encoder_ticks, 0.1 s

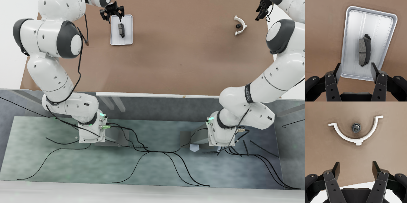R joints -35 23 19 -94 -9 117 -89, 633 -613 129, 0 0 -100, 98 -22 0, 65. L joints -10 11 -7 -113 1 125 -28, 580 276 103, 0 -1 -100, 23 -97 1, 64. Camera -230 24 1069, 29 0 -96, 3 -100 1
1645,2314,2268,977,1949,3377,1030,65,1935,2178,1970,767,2064,3466,1732,64

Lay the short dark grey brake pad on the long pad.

1645,2314,2268,977,1949,3377,1030,65,1960,2119,1977,733,2055,3442,1766,65
